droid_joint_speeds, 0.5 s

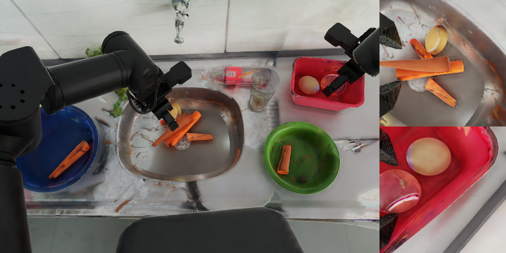R joints -80 -43 100 -50 -44 49 43, 544 -465 144, 11 0 -99, 61 -79 7, 75. L joints -93 19 -119 -74 97 58 -3, 463 97 131, -1 -9 -100, -81 -59 6, 53. Camera 134 -6 958, 34 3 -94, -5 -100 -5

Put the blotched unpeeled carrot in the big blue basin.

[-0.13, -0.19, -0.14, -0.36, 0.16, 0.27, 0.10, 0.20, 0.10, -0.10, 0.03, 0.17, -0.10, -0.01, -0.07, 0.44]
